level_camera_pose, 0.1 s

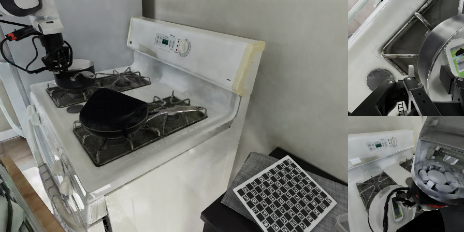R -430 299 772, 1 100 8, 10 -8 99, 41. Camera 409, 2 53 85, 100 -4 0
R392575443501600508510492599041

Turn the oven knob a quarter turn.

R393575442501600507510493599040
